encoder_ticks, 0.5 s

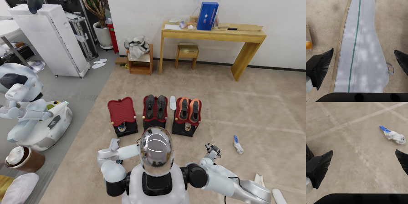R joints -119 23 37 114 77 29 53, 295 -596 329, 62 -63 -47, -71 -70 0, 93. L joints 19 -61 61 -80 -22 26 31, 281 -46 97, -13 -49 -86, -99 5 12, 92. Camera -128 24 1557, 64 -4 -77, -7 -100 0
696,2314,2463,3347,2923,2375,2652,93,2269,1358,2743,1133,1798,2339,2399,92

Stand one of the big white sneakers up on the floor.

696,2314,2463,3347,2923,2375,2652,94,2295,1294,2753,1226,1808,2304,2385,93
